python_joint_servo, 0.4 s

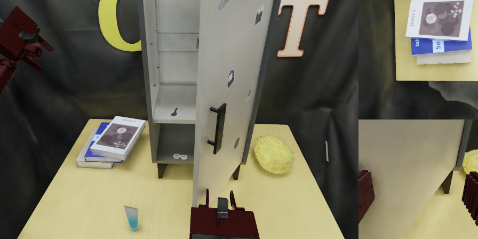R joints 43 48 -26 -74 21 -30 74, 697 -239 241, 52 83 -18, 85 -53 0, 62. L joints -69 47 -41 -112 -109 128 -36, 342 397 501, 55 1 -83, -52 -78 -36, 92. Camera 381 -604 850, 37 72 -58, 89 -46 0
right.servo_j([0.757, 0.834, -0.456, -1.290, 0.374, -0.521, 1.285])
right.gripper.move(0.062)
left.servo_j([-1.202, 0.816, -0.711, -1.952, -1.898, 2.240, -0.637])
left.gripper.move(0.092)

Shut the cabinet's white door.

right.servo_j([0.684, 0.821, -0.287, -1.574, 0.480, -0.125, 1.130])
right.gripper.move(0.061)
